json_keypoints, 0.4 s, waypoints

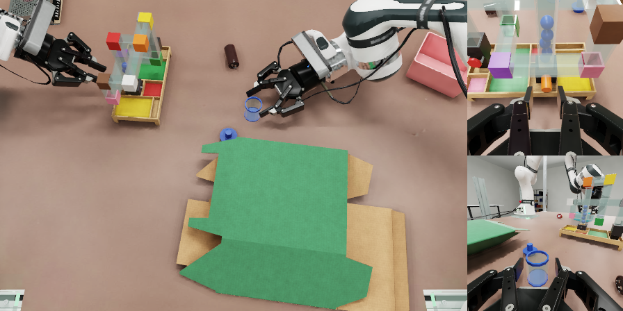R 498 -71 41, -44 87 -21, 89 46 1, 61. L 551 302 88, -7 -79 -61, -100 9 0, 32. Camera 20 -6 834, 40 -1 -92, -1 -100 1
{"right": {"points": [551.0, -174.9, 66.4, 461.5, -89.2, 40.3, 533.9, -52.0, 41.1]}, "left": {"points": [559.3, 396.4, 161.1, 524.8, 304.3, 87.6, 576.7, 299.5, 87.7]}}

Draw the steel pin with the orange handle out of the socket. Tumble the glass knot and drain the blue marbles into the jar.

{"right": {"points": [558.9, -161.1, 140.0, 477.5, -69.3, 107.9, 553.6, -38.8, 106.8]}, "left": {"points": [560.3, 395.9, 161.2, 525.2, 304.3, 87.3, 576.9, 299.3, 87.3]}}
